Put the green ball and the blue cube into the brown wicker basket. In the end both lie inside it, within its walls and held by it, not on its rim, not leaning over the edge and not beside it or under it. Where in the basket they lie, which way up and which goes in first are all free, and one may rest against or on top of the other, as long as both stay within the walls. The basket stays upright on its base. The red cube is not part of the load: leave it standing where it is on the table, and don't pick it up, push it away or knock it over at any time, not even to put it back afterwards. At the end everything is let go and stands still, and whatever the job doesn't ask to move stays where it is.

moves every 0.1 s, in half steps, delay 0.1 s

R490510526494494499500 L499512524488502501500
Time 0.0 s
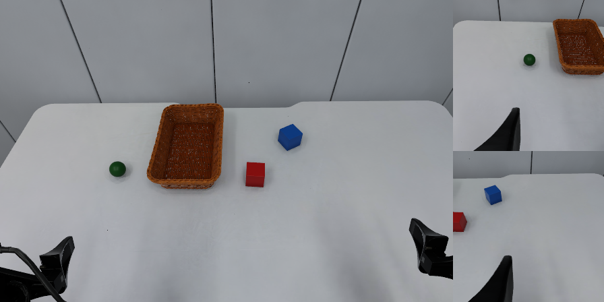C548 R577605303503545589600500497100 L426608301501547588600498500099

R477522551489488499500 L497522548478504502500
R470528569488484497500 L495528565472506504500
R465528576486482496500 L497530574472506504500
R465526578486482496500 L497530577471508502500
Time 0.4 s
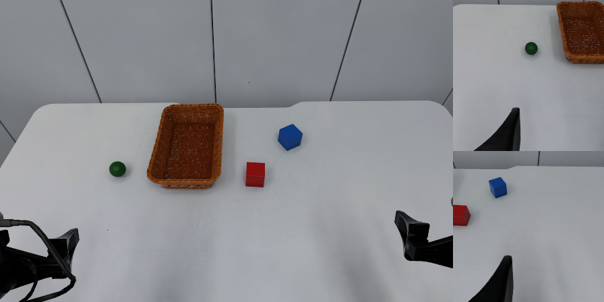C548 R574609310498551586600500502100 L425612307502559581600499498099

R466526580486482496500 L498530578471508502500
R468526582486482496500 L496530579473506501500
R469528583486482496500 L493524582474506503500
R468528582486482496500 L490522581474504503500
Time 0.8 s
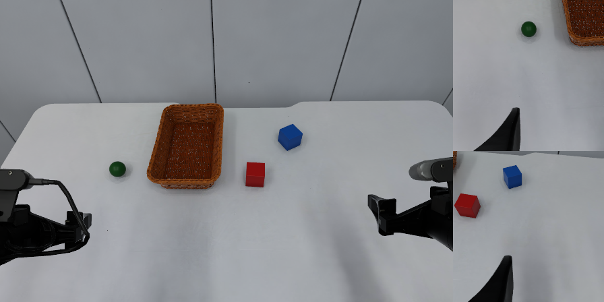C548 R568614322491559580599498513100 L425619318504574568600500494099

R466526583489480496500 L493524582472506504500
R464520584490480497500 L496526582472508504500
R466518586490482497500 L493528582472506504500
R466518586489482496500 L492530580472508504494
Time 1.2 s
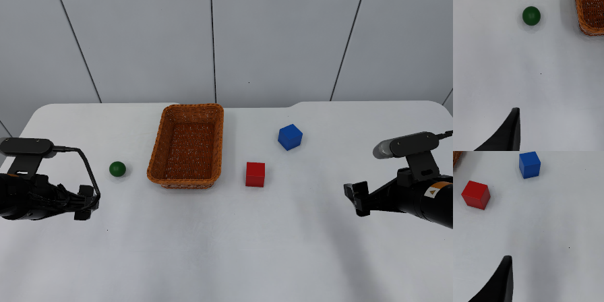C548 R563620332484567573597498522100 L423623329505584554600500491099

R466520586489482496500 L492532580474508505494
R467522584489482496500 L494536576471508505500
R467524584489482496495 L494538573472508504494
R467526584489480496495 L493540572475506504494
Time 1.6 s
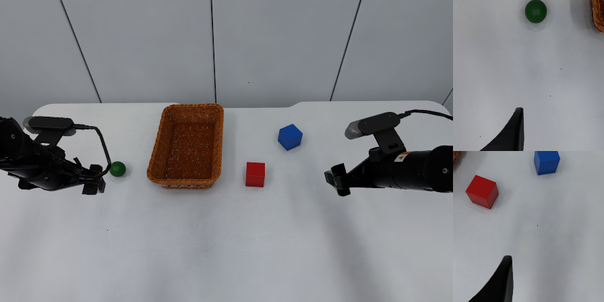C548 R558627346479575562594500533099 L422630343504593537599501487093

R467526584489480496500 L496542572477506503500
R469528583489482496500 L497544574487504503494
R469532580488484497500 L498546575493504501494
R469534578488484497500 L500546574
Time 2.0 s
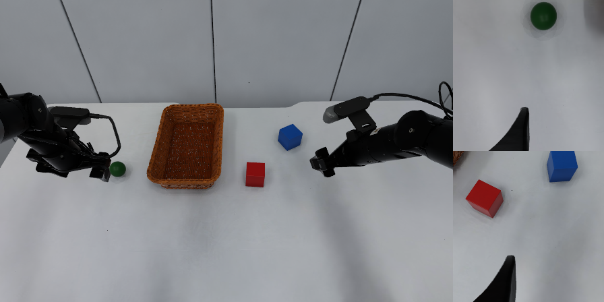C548 R553631358475579556591500541096 L420637354504596527599501485086

R475538578492488499493 L499548580503504500494
R478538579496492501493 L500550581503502500495
R482538578 L502552580
R485538581 L503558572
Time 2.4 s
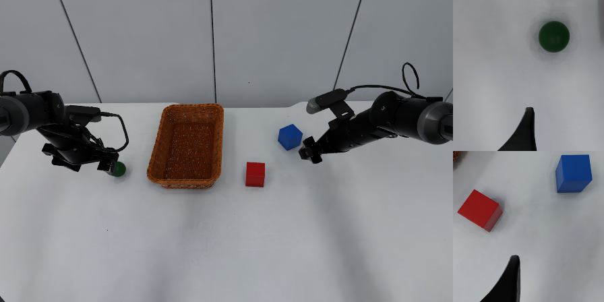C548 R549639371472583548588502547089 L419647366503597524599501484078

R486536585 L504564566504502499500
R487536587 L504568560
R486538585504498499494 L505544545
R484540584504496499494 L507520528
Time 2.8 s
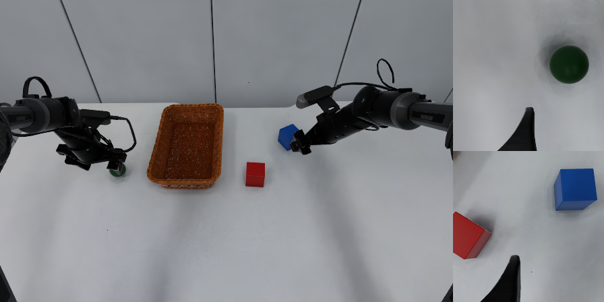C548 R547646384471583547588503548088 L419658375503597523599501483078

R485538578 L507502515
R489526557 L506496513
R490522546 L507496512
R491522540 L507496512
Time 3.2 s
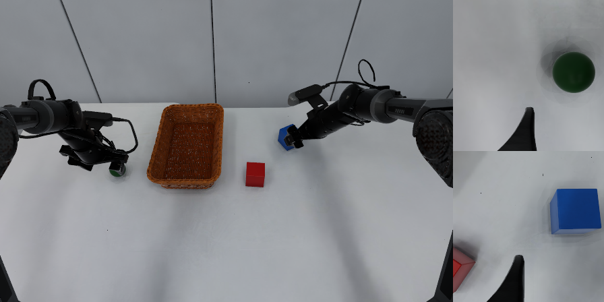C548 R545653394471583547587503549083 L419659376503597524598501483078

R491522537 L505498509
R492520532 L504500505
R494514528
R495510527
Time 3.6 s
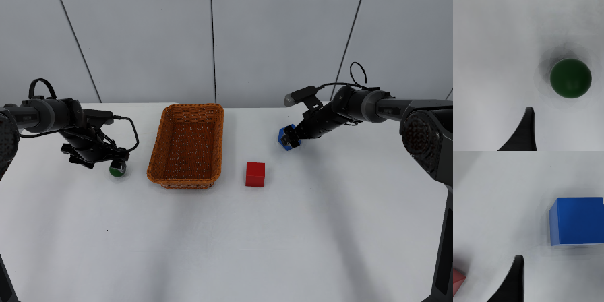C548 R544657398471584547587503549083 L420659377504597525598501483078

R496506524
R496506524
R496506524
R495506522
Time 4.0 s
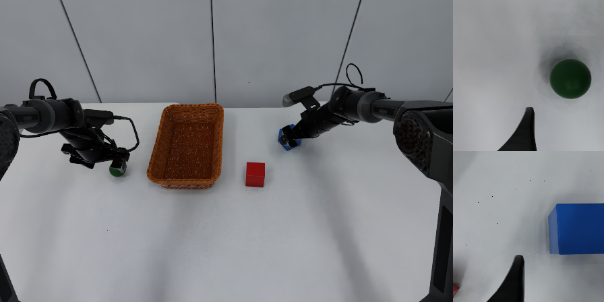C548 R544660401471583547587503549083 L420659377504597525598501483078

R497504515
R497500512
R497496510
R497494510
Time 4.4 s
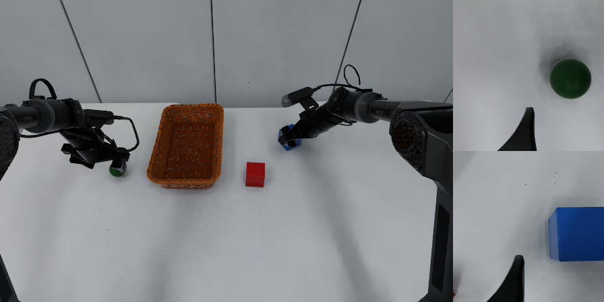C548 R544661402471583547587503549083 L420659377504597525598501483078

R499494508
R499496508
R499496508
R499498506
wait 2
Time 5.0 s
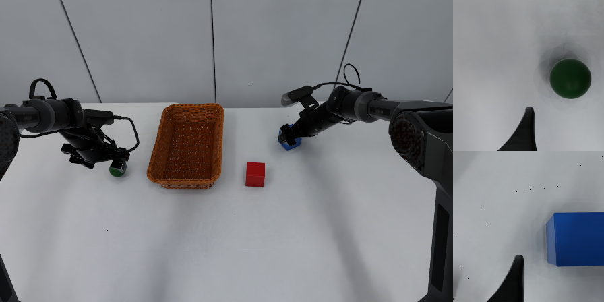C548 R544660403471583548587502549083 L420659377504597525598501483078

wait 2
L503516510
L506532523
R499524518 L508548529
R499548537 L508558529
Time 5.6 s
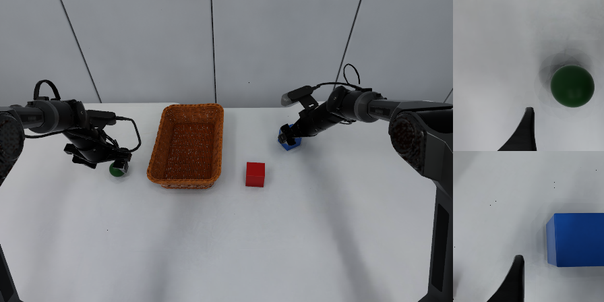C548 R543661404471583548587502549083 L420662379504597525598501482078

R500556538 L506552523
R499548528 L504540518
R499534521 L501528512
R501516514500500500491 L501514507502498499491
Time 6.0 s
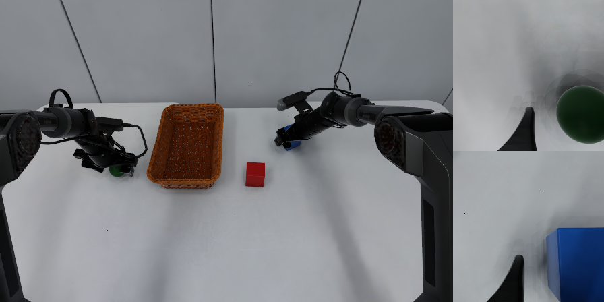C548 R542669409471583547587502550083 L421671383504597525598501481078

R503504508500500500491 L501506504502498499491
R504500502500500500482 L500502503500500500482
R503498500500500500482 L500500500500500500482
R504500499500500500482 L500500500500500500482
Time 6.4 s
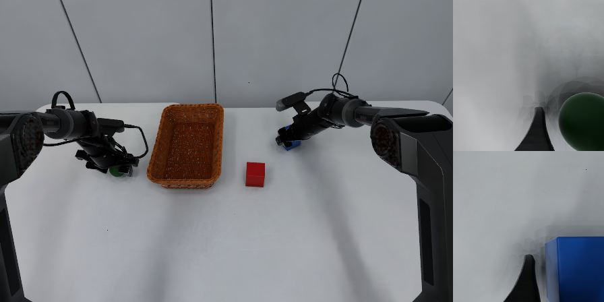C548 R542671410471583548587502550065 L421672384504597525598501482058

R504500499500502500482 L500500497500500500482
R504500499498502501482 L499500498500500500482
R504500499498502501482 L499500498500500500482
R502500499500502500491 L500500497499500498491
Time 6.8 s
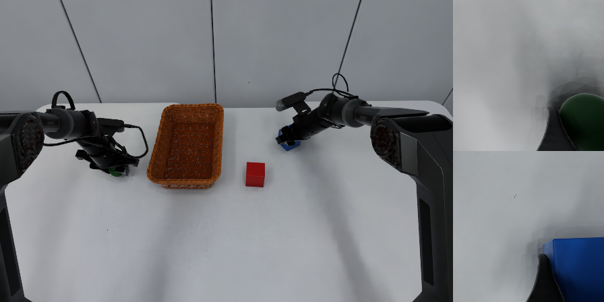C548 R542671410470583548587502550049 L421672384504597526598501482043

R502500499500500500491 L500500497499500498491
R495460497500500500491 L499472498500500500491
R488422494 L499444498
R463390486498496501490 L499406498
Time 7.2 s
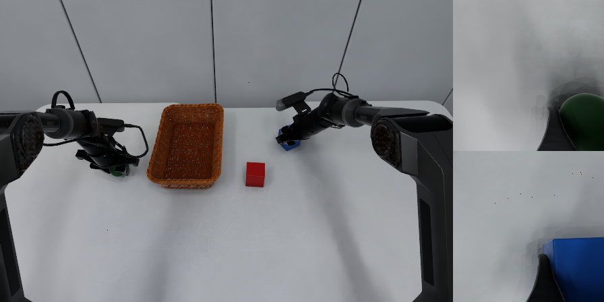C548 R542669410470583547587503549049 L422671384505597526598500482042

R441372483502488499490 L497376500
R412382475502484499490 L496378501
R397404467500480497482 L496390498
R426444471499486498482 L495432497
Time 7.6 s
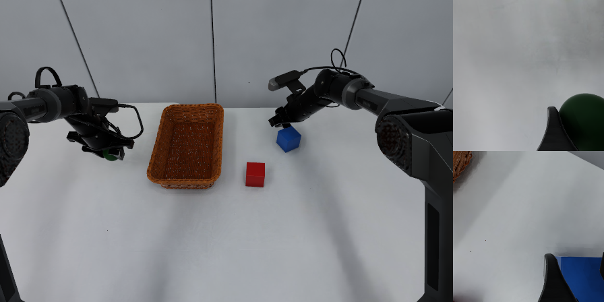C548 R533651408468582547584503553035 L422654385505596526598500482042

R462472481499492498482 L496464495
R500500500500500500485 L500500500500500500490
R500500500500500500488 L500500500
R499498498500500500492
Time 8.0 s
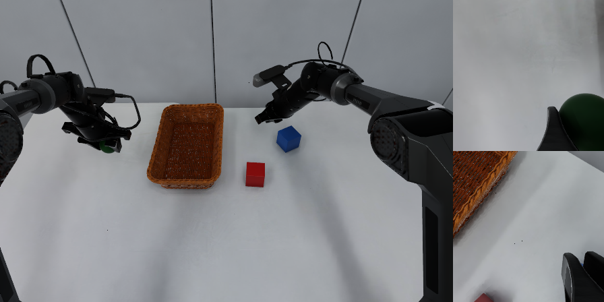C548 R525647406465583544582503558007 L422649385505596526598500481042

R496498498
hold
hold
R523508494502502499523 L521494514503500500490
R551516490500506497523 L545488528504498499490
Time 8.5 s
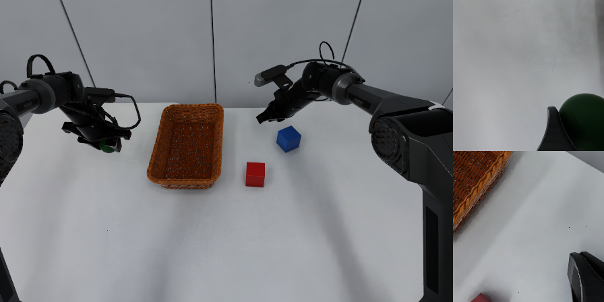C548 R526647406466583545582503557004 L422649385505596526598500481042

R568534490500510497540 L566486542507498499490
R576542493502514499538 L573488547507498499490
R572546494504514499525 L570492544507498499490
R558546495504510499531 L569496542506496501490
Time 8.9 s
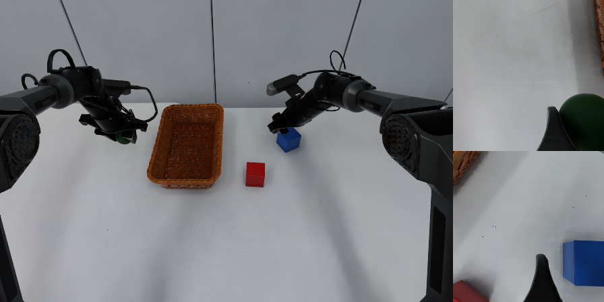C548 R535654403469584545585503552055 L433647391506595531598500482042

R546544497504508499524 L570500544506496501490
R537538499504508499512 L567502544506496501490
R523526500 L567508544506496501490
R512516499 L567512544506496501490
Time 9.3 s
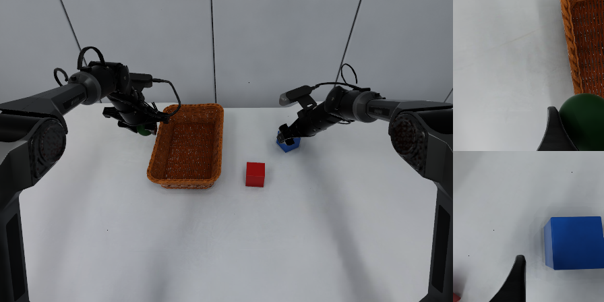C548 R543660402472583548588502548081 L445647399506593535598500483042

R506510498 L565514540506496501490
R503508498 L565520540506496501490
R503508498 L565526540506496501490
R503508498 L561528539506498501490
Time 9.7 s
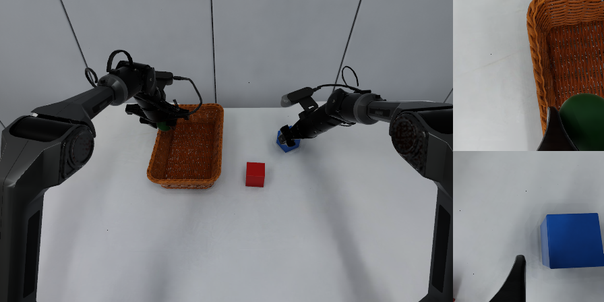C548 R543661402472582549588502547081 L456650406506592539599501484042

R502506499 L556542535
R502506499 L552552533
R502504499 L544554529
L530552519
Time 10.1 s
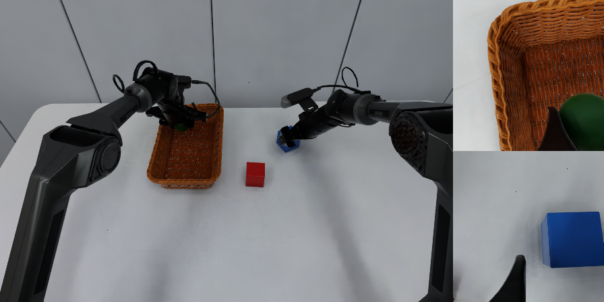C548 R543661402472583549588501547081 L466658412506591541599501484042

L517548512
L508538507
L503530508
L502514509503498500521
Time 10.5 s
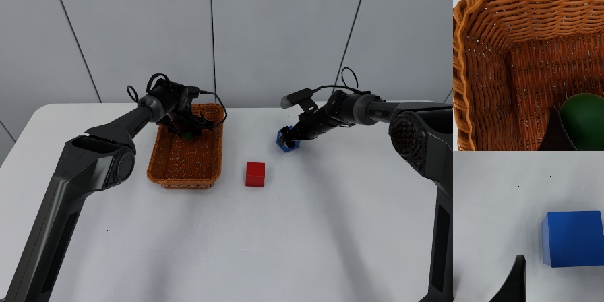C548 R543661402472583549588501547081 L469667413505592539599502484042

L503500510504498499521
L502500506503498500514
L502498506
L502496506
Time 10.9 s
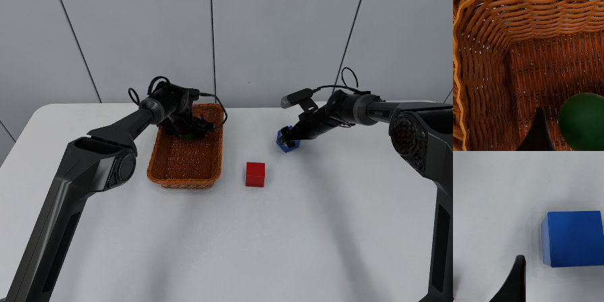C548 R543661402472583549588501547081 L469669414505592539599501484062

L502496506
L502498503
L494470499
L486444496
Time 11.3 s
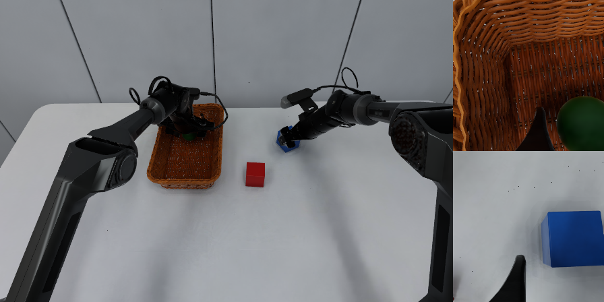C548 R543661402472583549588501547081 L469668414505591540599502485062

L470424488
L454416480
L445420475498498501500
L432432472
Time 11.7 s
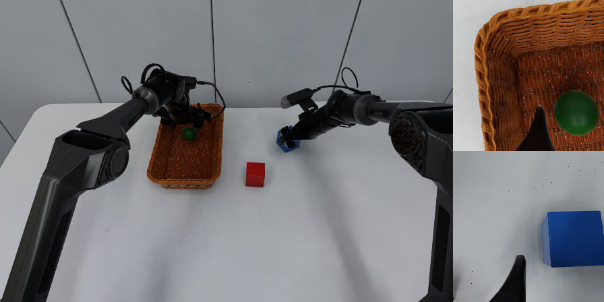C548 R543661402472583549588501547081 L467657413505590542599502485062

L430438469496494501500
L430442466496494501500
L430444466496492498512
L427446466496494498512
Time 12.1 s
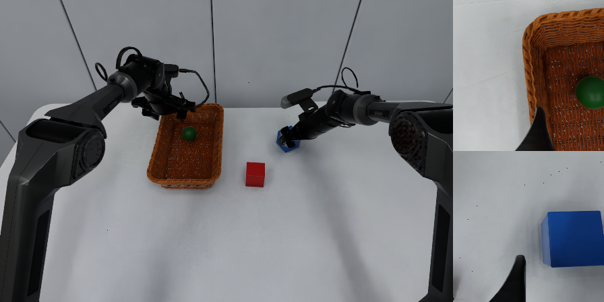C548 R543661402472583549588501547081 L458647410503590543599503487062

L426448464496494498507
L425450463496494501510
L423452461496494501509
L425454460496494501505
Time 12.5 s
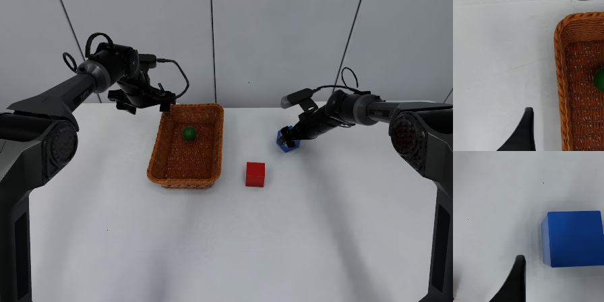C548 R543661402472583549588501547081 L445637406502590543600502492081

L425454460496494498510
L428458460496494498509
L436464464496496498500
L447472468494496499500
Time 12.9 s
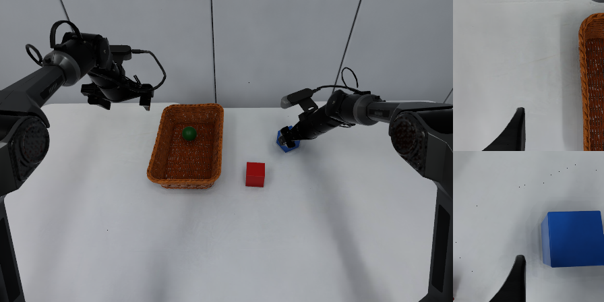C548 R543661402472583549588501547081 L435629402500590543600502495092

L458480472494498499507
L466484473494498499507
L470488475
L474490477
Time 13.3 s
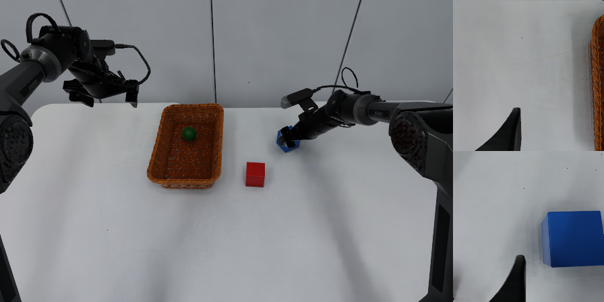C548 R543661402472583549588501547081 L427624399499590543600502497098

L478492479
L481492479496498498500
L482494481
L482494481
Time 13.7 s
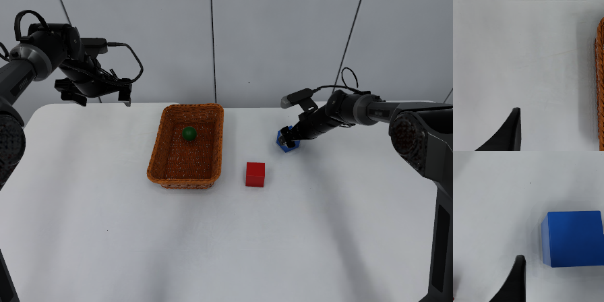C548 R543661402472583549588501547081 L424623398499590543600502498098

L484494482
L488498484
L493500485
L496500485
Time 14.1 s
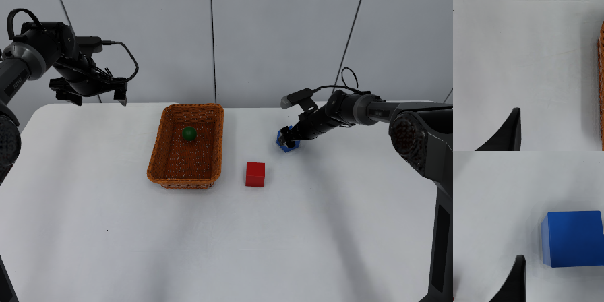C548 R543661402472583549588501547081 L422622397498590543600502499098

L496500485
L497500487
L497502487
L497502490
L498502494
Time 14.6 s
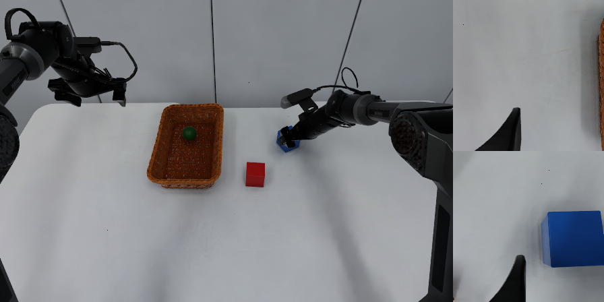C548 R543661402472583549588501547081 L422622396499591542600502499098

hold
hold
hold
R494526515500498500500
R489550531500496500500
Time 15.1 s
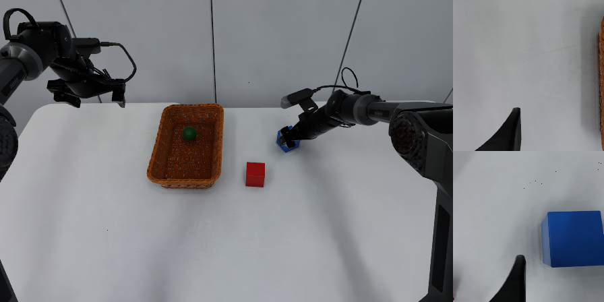C548 R543662402472583549588502547081 L422622395499591542600502499098

R489554537500494500500
R489540534
R491522530
R492506522503500500491
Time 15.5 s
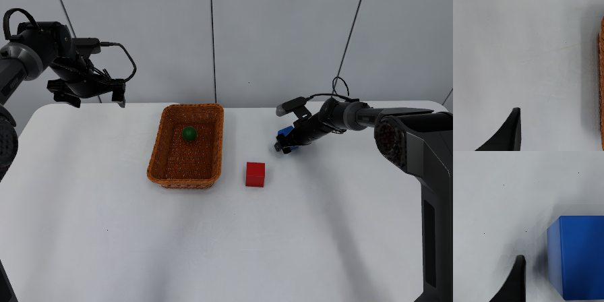C548 R542672406471584546587502550081 L422622395499591542600502499098

R494496515503500500491
R497492510503500500482
R499490508503500500482
R498492507503500500482
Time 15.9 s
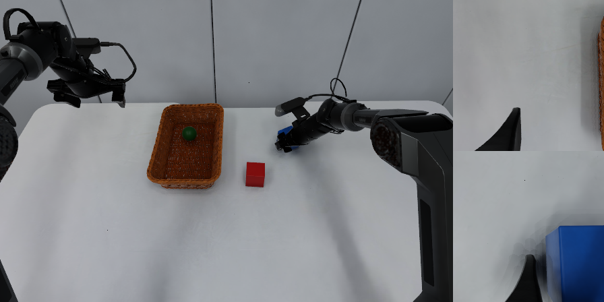C548 R542673407471584547587502549063 L422622395499591542600502499098

R498492507503500500482
R499492506503500500482
R501494504503500500482
R499494506503500500491
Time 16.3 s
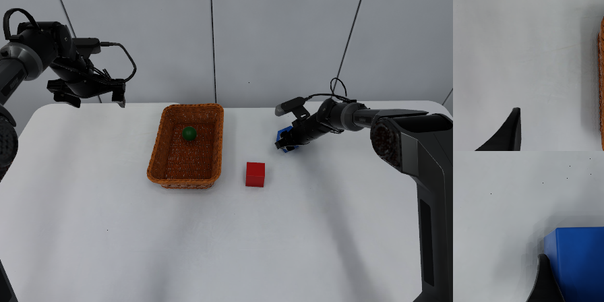C548 R542673407471583547587502549049 L422622395499591542600502499098

R500494503503500500491
R491456502503500500491
R486418498
R461388490500492500490
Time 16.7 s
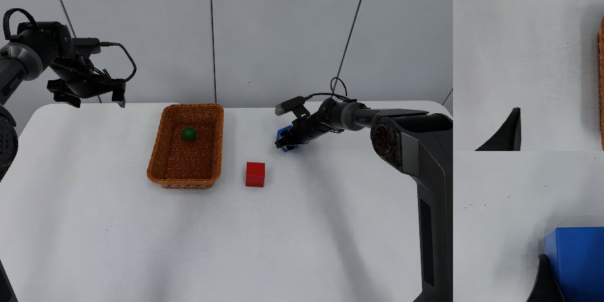C548 R542671408471583547587502549049 L422622395499591542600502499098

R438374483500482500490
R411388471500474500490
R398408461499470498490
R426446467496478498490
